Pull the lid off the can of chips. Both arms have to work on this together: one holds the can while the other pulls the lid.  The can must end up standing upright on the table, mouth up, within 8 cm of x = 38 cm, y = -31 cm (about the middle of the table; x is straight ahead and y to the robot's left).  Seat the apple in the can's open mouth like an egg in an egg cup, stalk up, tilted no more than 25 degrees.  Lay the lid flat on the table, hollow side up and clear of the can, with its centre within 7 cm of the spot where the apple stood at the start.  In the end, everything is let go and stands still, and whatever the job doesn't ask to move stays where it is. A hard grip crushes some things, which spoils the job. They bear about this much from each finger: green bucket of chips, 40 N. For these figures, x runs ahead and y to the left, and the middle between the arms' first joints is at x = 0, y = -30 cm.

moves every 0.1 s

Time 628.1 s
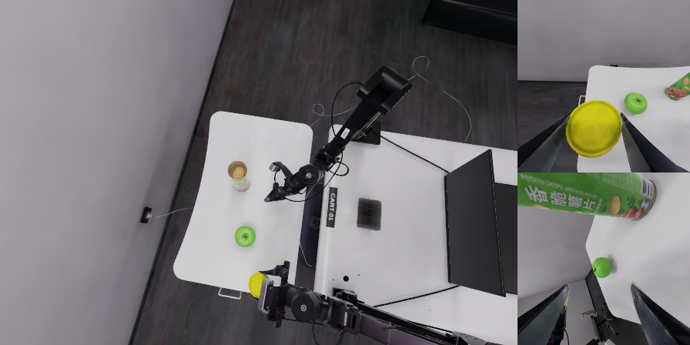C574 R508713282425554462541583537087 L498697217418554517519499598070

R487516471548473516500 L498499497
R486516470548472516500 L497498497
R485517470547471516500 L497499497
R485517470547471516500 L497498497
R486516473545473515500 L497497497
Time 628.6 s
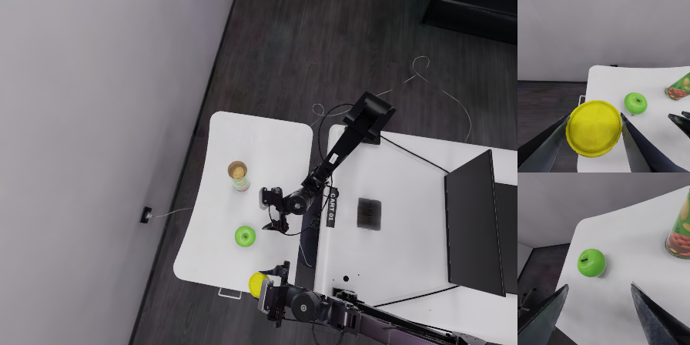C574 R501720267427560469494540592087 L498697217418554517519499598070

R487514474543474514500 L498497497
R490511482533481510500 L498498498
R493508489524487508500 L498499497
R496505496514493505500 L497499497
R497502499507497502500 L497499497
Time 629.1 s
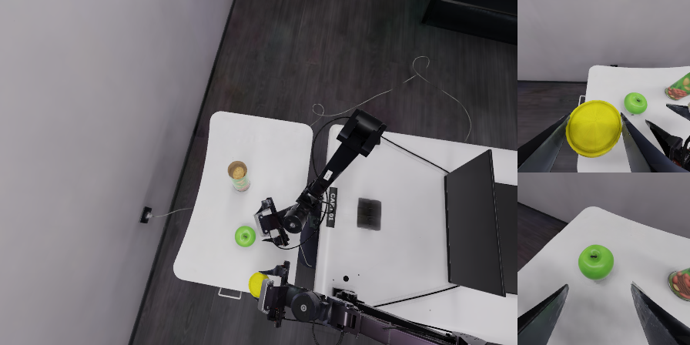C574 R498724260426562475468501595087 L498697217418554517519499598070

R498500500503499501500 L498498497
R498500501 L497497497
R498500501 L497498497
R498501501 L497498497
R498501501 L497498496
R498500501 L497498496
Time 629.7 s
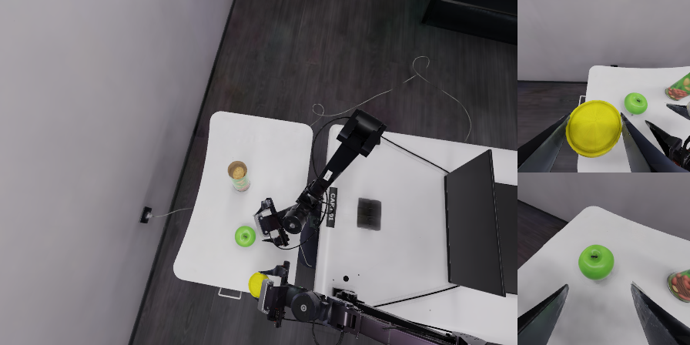C574 R498724259426563475467499595087 L498697217417554517519499598070

R498500501 L498497498
R498500501 L498498498
R498500501 L498498497
R498500501 L498498497
R498500501 L498498498
L498499498
L498499498
L498498498
L498498498
L498498498
L498498499
L498498498
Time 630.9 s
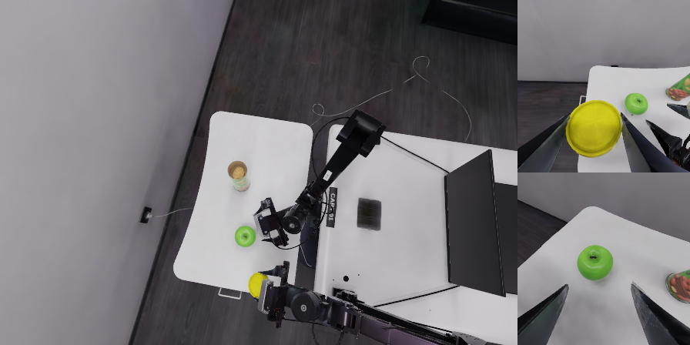C574 R497724260426562476468498595087 L498697216417554516519499598070

L498498498
L498498499
L499498499
L499498498
L499498498
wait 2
R499501498
R497502497
R493507493
R490511490
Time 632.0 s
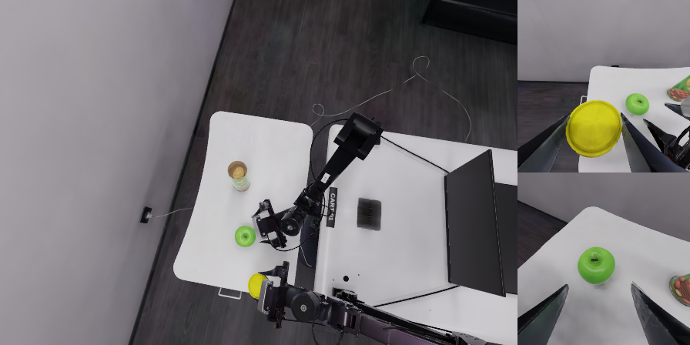C574 R496725258426562476468499595087 L497696216417554515518500598070

R490511490
R491509491
R490509493
R489510494
R487513494
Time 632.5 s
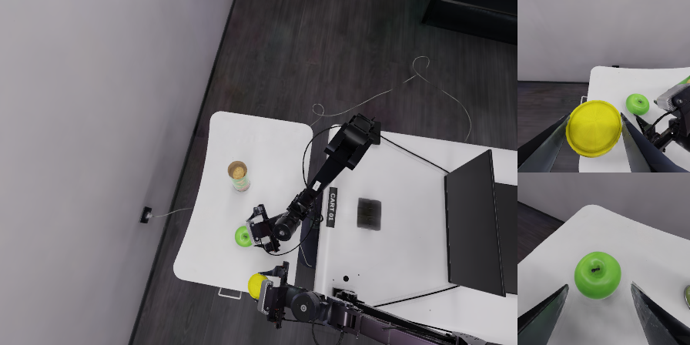C574 R490730255425562477469498595087 L497696216417554515518500598070

R485514492
R485515492
R485514493
R488511494
R491509494
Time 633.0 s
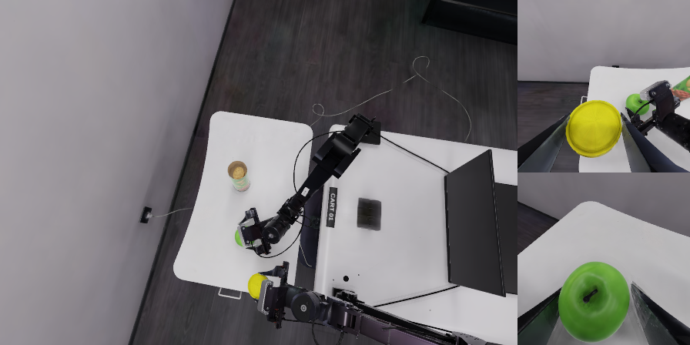C574 R482737253425562477469498595087 L497696216417554515518500598070

R495505495
R499502497
R501499498500499499495
R502498498500499499495
R502499499500499499481
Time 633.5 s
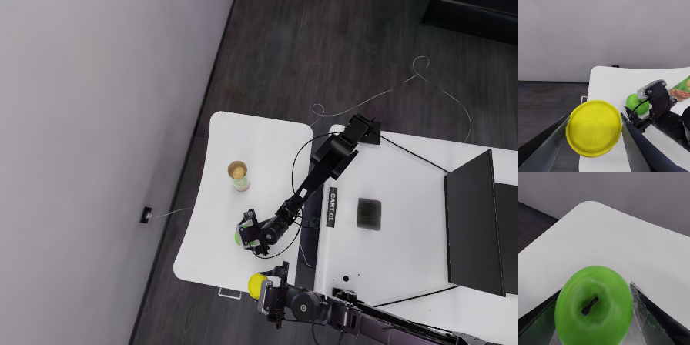C574 R481738252425562477469498595081 L497696216417554515518500598070

R502499499499499499484
R502499498499499499489
R502499498499499499490
R502499498499499499490
R502499498
R502499498
R502499498
R502499498
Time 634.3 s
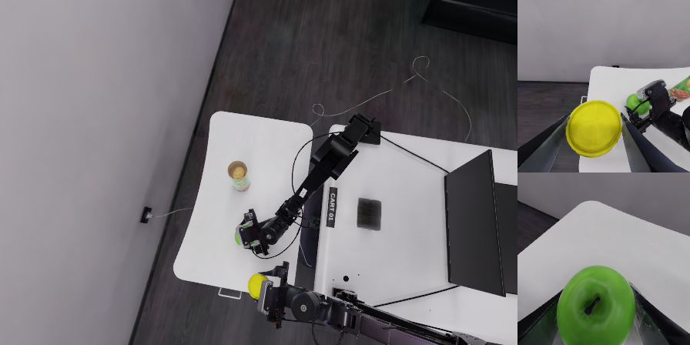C574 R482738252426563476468498595077 L497696216417554515518500598070

hold
hold
hold
hold
R500497501
R500496500
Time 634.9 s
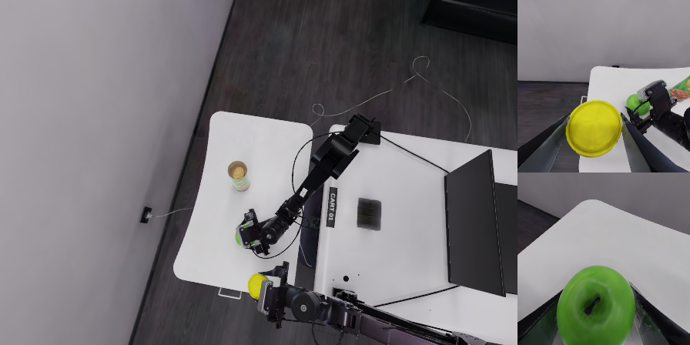C574 R482738252426563476468498595077 L497696216417554515518500598070

R500487500
R500479501
R501466506
R503461511
R505456519
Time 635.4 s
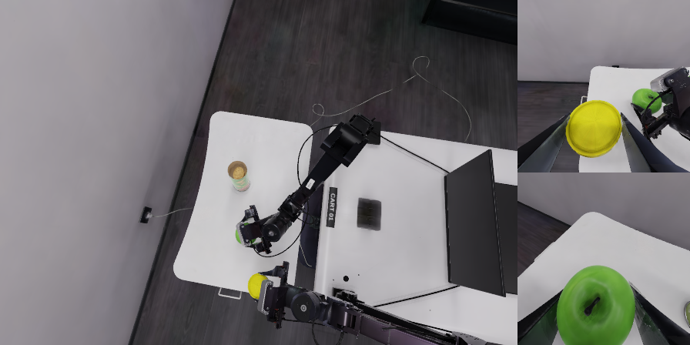C574 R484724254426563475468499595077 L497696216417554515518500598070

R506455526
R508453531
R509454533
R510455534
R510456535
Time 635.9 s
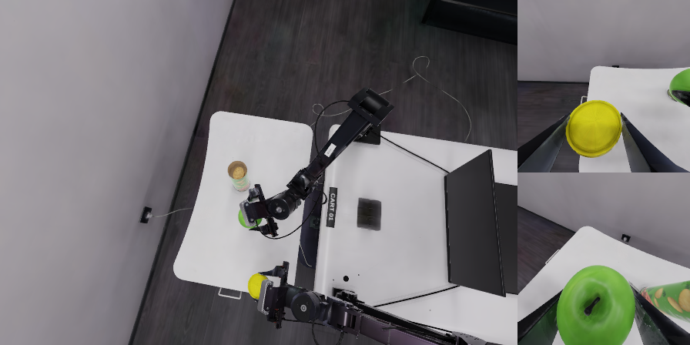C574 R488701269426562475468500595077 L497696216417554515518500598070

R510459533
R510461531
R509470525 L500501500
R507476521
R504485515 L498504505
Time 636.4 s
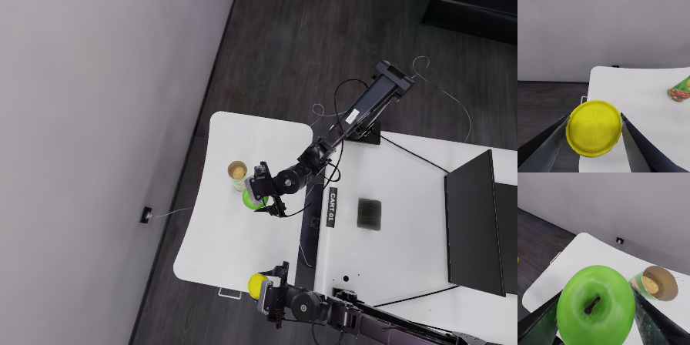C574 R492684281426562475468500595077 L497696216417554515518500598070

R502490511 L497507509500502501490
R501495506 L493515518501505501490
R500497503 L491521525501506502490
R498498501 L487527534502508503490
R498499501 L484529539502509505490
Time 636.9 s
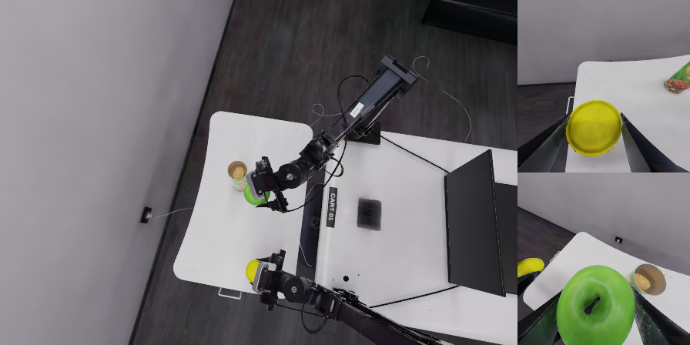C574 R494682283426563475468500595077 L494709227420556523528502596070

R498499501 L482528543503510506490
R498499500 L481526545504511507490
R497499500 L481524543505510507490
R497499500 L482522543505510507490
R497499500 L486518536504509506490
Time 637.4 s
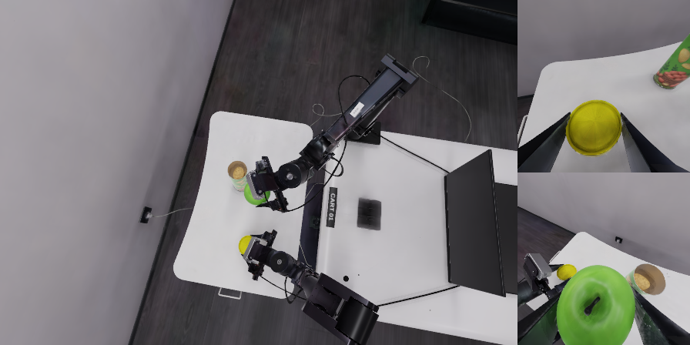C574 R494681283426563475468500595077 L487725246423552537543500590070

R498499500 L490515529503508505490
R497500500 L494510520502506504490
R498499500 L497507514502504502490
R498499500 L499503508501503501490
R498500499 L501501505
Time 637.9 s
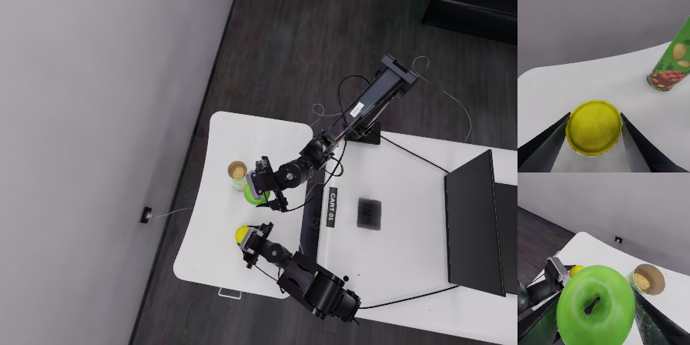C574 R493681283426563476468499595077 L484730254424548543549500587070

R498499499 L502501502
R498499500 L503501501
R498499500 L503500501
R498499499 L502500501
R498499499 L502500500
